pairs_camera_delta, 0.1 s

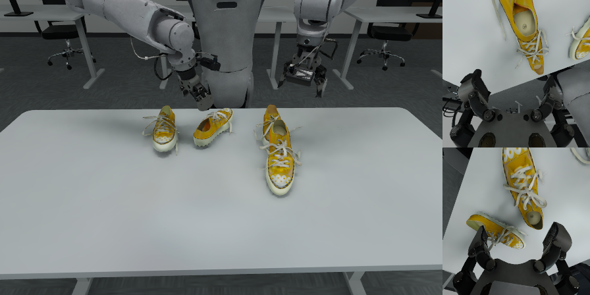R -83 -152 910, 20 66 73, 66 46 -59, 119. L 241 -169 818, 0 79 61, -87 -30 39, 116. Camera 559, 1 -80 -60

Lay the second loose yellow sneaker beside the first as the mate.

R: position x=+42 y=-4 z=+23 rotation rx=+1.1 ry=-10.5 rz=-8.8 grip=+1 | L: rotation rx=+0.0 ry=+0.0 rz=+0.1 grip=+1
